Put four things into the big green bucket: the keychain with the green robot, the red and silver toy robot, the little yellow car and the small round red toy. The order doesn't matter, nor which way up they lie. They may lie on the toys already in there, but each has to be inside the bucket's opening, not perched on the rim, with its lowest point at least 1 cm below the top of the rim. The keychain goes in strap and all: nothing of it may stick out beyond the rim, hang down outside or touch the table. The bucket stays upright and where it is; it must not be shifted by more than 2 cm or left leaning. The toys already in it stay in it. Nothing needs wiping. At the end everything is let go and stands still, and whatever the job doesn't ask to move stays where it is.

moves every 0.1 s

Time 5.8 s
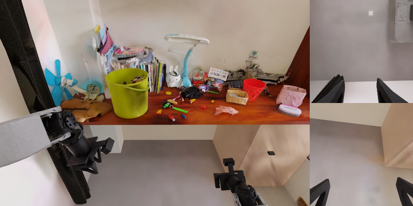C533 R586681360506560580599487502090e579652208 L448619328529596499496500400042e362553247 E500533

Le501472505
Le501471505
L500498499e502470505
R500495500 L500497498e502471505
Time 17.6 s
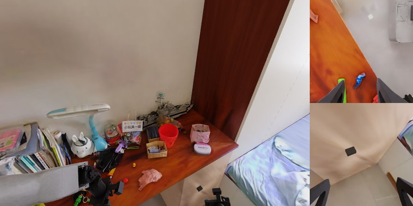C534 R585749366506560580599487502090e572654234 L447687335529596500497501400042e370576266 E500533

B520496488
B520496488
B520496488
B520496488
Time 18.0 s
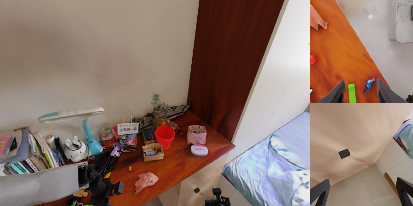C534 R586750366506560580599487502090e574655234 L448688334529596500497501400042e372577265 E500533

B520495488
B520495487
B520495488
B520495488
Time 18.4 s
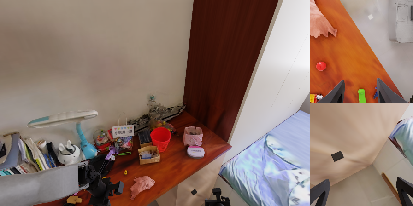C534 R587752366505560580599487503090e576656234 L449689334529596500498501400042e373578264 E500533

B520496488
B520496487
B520496487
B520496487
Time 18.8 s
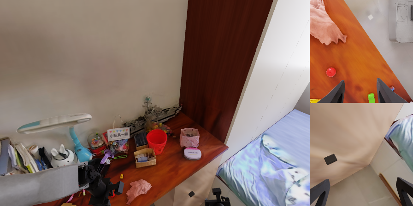C533 R592746367506560580599487503090e581651235 L454684335529596500498501400042e378573265 E500533

B520495487
B520495488
B520495488
B520496488
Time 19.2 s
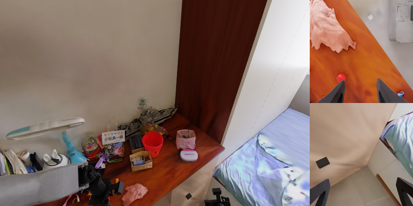C534 R586750364506560580599487502090e573654232 L447687333529596500496501400042e371577264 E500533

B515497492
B510498495
B505499498
hold
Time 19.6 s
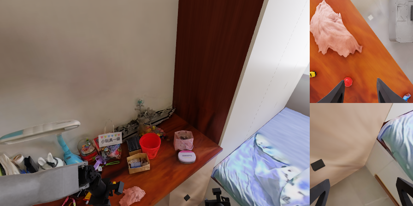C533 R587751365506560580599487502090e575655234 L449688334529596500497501400042e372577264 E501534

hold
hold
E814627
E814627
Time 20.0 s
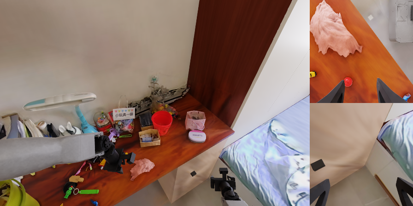C541 R600749356514560579599487492090e574653226 L459686339529596497486501401042e376575278 E513543

E782587
E710522
E638499
E566499
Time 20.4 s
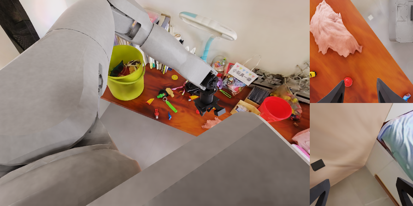C559 R660744236572560535552487415090e540649181 L564681340514596475412501453042e466571371 E560559

E515499
hold
hold
L488502509501499501500
L477505519502498502500
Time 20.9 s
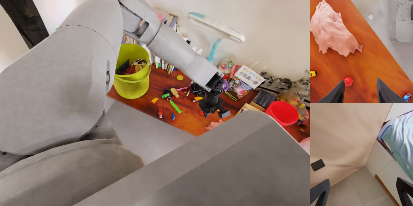C559 R657744235573560532548487413090e535649184 L564682344513596475410501456042e467571378 E563559

L480504516502498502500
L476506519502497502500e474507498
L474507520503497502500e471509497
L466511524504496503500e467507496
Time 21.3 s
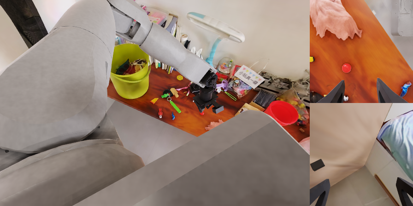C559 R657744235573560532548487413090e535649184 L558683351514597479411503454042e459572377 E563559

L466512518502496505500
L464513518502496505500
L471508521503497503500
L471506525504497502500e474502496
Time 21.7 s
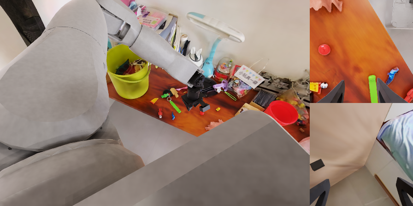C559 R657744235573560532548487413090e535649184 L544688358509598482413499451042e450573376 E563559

L480503520503497501500e477505495
L474507521503497502500e476505495
L460517520503496505500
L453521522503496506500
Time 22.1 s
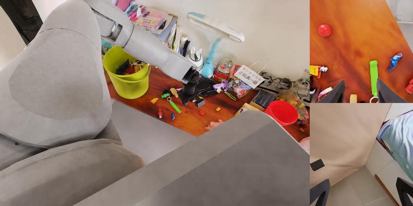C559 R657744235573560532548487413090e535649184 L537690366508599487415500448042e444574375 E563559

L470512518502497503500
L480510517503497502500
L485510517503497501500e490503496
L484512515503498501500e491505496
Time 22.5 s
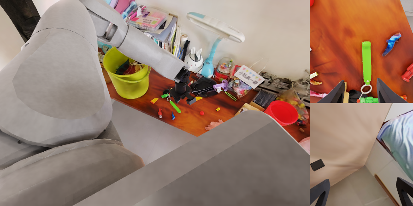C559 R657744235573560532548487413090e535649184 L530693373507599492417502444042e439573374 E563559

L479514512502498502500
L476516506501498503500
L482511505
L492506506
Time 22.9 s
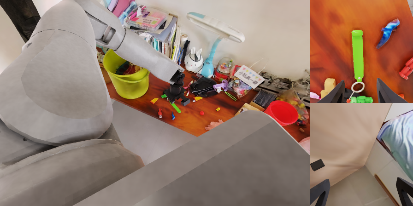C559 R657744235573560532548487413090e535649184 L522700375504600493418499443042e437575373 E563559

L495504506501499501500
L495503505
L495503504
L495504505501499500500
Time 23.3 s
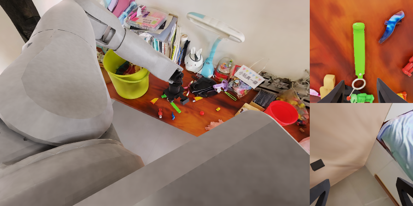C559 R657744235573560532548487413090e535649184 L522701378504600494418500442042e437575373 E563559

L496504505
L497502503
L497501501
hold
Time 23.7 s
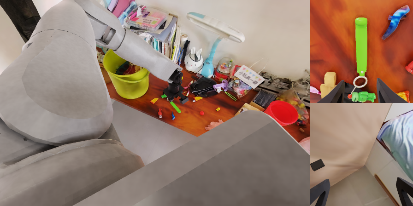C559 R657744235573560532548487413090e535649184 L521701379505600495419501442042e437575373 E563559

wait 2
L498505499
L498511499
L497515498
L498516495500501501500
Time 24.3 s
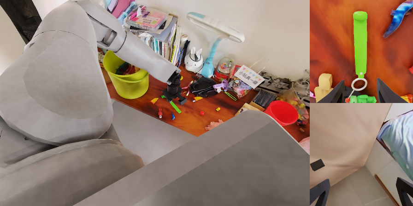C559 R657744235573560532548487413090e535649184 L520706380504600496419501442042e438577373 E563559

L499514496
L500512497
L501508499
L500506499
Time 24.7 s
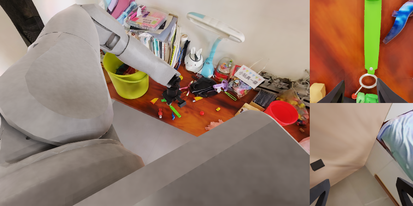C559 R657744235573560532548487413090e535649184 L519710379504600496418501442042e440580372 E563559

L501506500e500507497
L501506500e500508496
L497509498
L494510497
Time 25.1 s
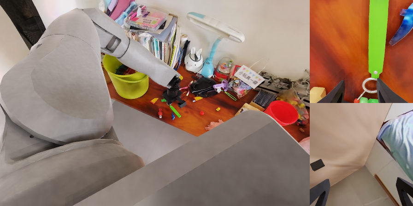C559 R657744235573560532548487413090e535649184 L520713380505600496419501442042e440582371 E563559

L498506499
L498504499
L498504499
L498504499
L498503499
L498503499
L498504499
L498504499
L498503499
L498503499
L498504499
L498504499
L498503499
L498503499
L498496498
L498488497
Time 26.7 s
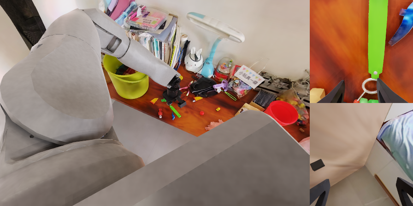C559 R657744235573560532548487413090e535649184 L520713380504600495418501442042e440582371 E563559

L499480491
L502474484
L502481487
L503490491
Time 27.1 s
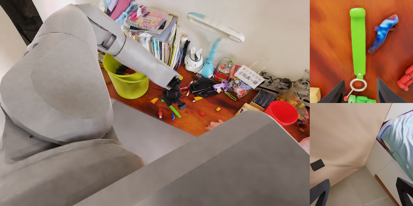C559 R657744235573560532548487413090e535649184 L518707373503600495418500443042e437579372 E563559

L503495494
L502495494
L502495493
L503496493
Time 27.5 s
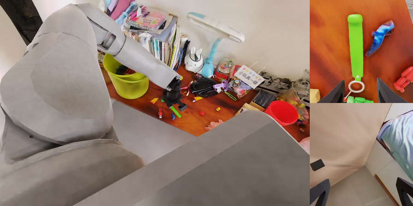C559 R657744235573560532548487413090e535649184 L519707371503600495418499443042e437579372 E563559

L503497498
L502498500
L501497501
L501497500
L502497501
L501498501
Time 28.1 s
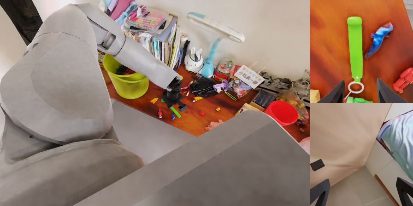C559 R657744235573560532548487413090e535649184 L519706371503600495418500443042e437579372 E563559

L501498500
L501498500
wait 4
L500502500
L501506501
L502508501
L502509500
L501508499
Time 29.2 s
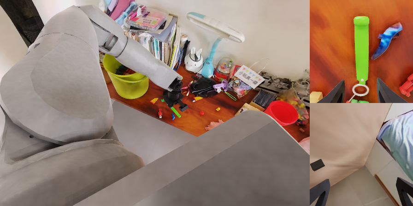C559 R657744235573560532548487413090e535649184 L521708372503600496418501442042e439580372 E563559

L500508499
L499508499
L498508499
L497509498
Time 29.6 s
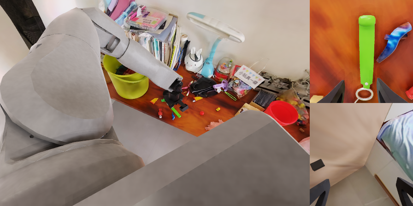C559 R657744235573560532548487413090e535649184 L522711373504600496418501442042e440582371 E563559

L497508499
L498504498
L498502497
L498501497
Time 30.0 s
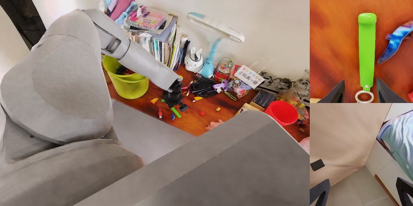C559 R657744235573560532548487413090e535649184 L521712373504600496418501442042e440583371 E563559

L498501498
L498501497
L498500497
L499500498
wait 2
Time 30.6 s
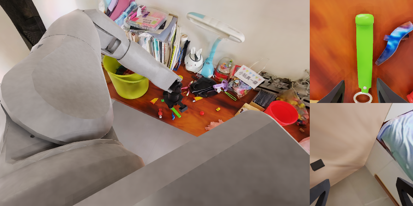C559 R657744235573560532548487413090e535649184 L521713373504600496418501442042e440583371 E563559

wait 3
L500500500
L500501500
L500502500
L500503500
L500502500500500500495
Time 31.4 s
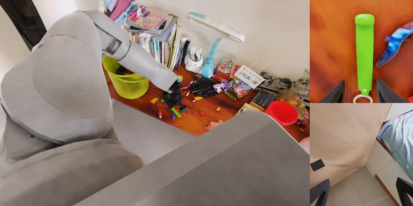C559 R657744235573560532548487413090e535649184 L521714373504600496418501442041e441583371 E563559

L500500500500500500495
L500499499500500500490
L500498500500500500490
L500498500500500500490
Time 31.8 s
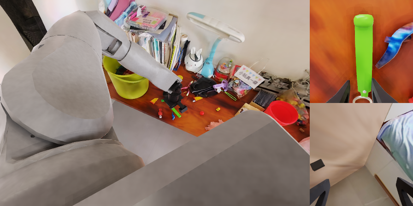C559 R657744235573560532548487413090e535649184 L521714373504600496418501442027e441584371 E563559

L500499501500500500490
L500498501500500500490
L500498500500500500490
L500498500500500500491
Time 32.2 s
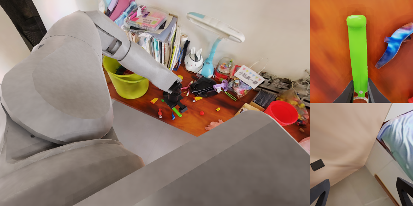C559 R657744235573560532548487413090e535649184 L521714373504600496418500442018e441584371 E563559

L500499501500500500495
L500499501500500500495
L500494503500500500495
L499490505500500500505
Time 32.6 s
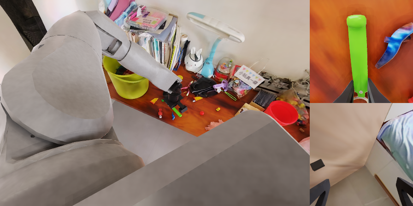C559 R657744235573560532548487413090e535649184 L521714373504600496418500442018e441583371 E563559

L499485505
L497482506
L498479505
L500475506
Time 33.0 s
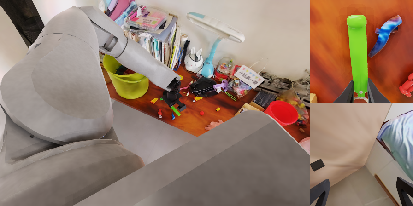C559 R657744235573560532548487413090e535649184 L519709373503600494418499443018e438580372 E563559

L502472504
L502471503
L503473498
L503476494
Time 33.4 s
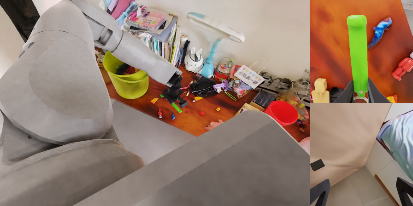C559 R657744235573560532548487413090e535649184 L519700372503600495418499442018e435575372 E563559

L502485495
L501493499
L501497501
L500498502
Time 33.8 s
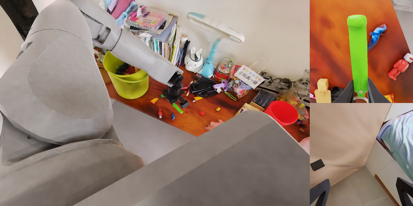C559 R657744235573560532548487413090e535649184 L520698370503600494418499443018e434574373 E563559

L500498502
L501497502
L501497501
L501498501
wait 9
L498483501500501500500
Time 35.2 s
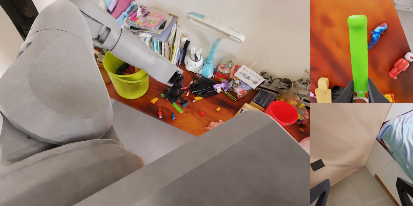C559 R657744235573560532548487413090e535649184 L520697371503600494418499443018e433573373 E563559

L496468502499502499500
L495448506499502498500
L493439509499502498500
L491435509499503499500
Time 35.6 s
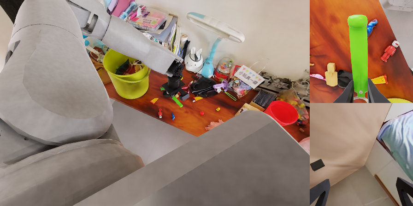C559 R657744235573560532548487413090e535649184 L518679372503600492416499445018e426563372 E563559

L491435508499503499500
L489436509498503498500
L487437510498503498500
L476443516498503498500
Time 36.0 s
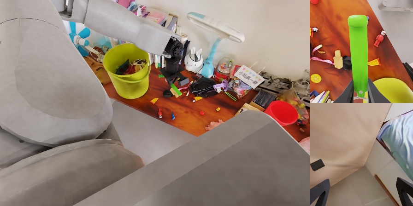C559 R657744235573560532548487413090e535649184 L514655376505599489413499450018e415551369 E563559

L469448521499504498500
L465464522499503499500
L465477522499502500500
L467484519498501500500
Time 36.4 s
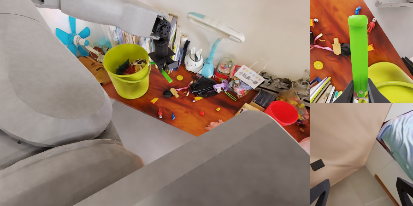C559 R657744235573560532548487413090e535649184 L502641383506599487411500454018e404540363 E563559

L478490512
L476494514499501500500
L471496516499502499500
L466496519499502499500
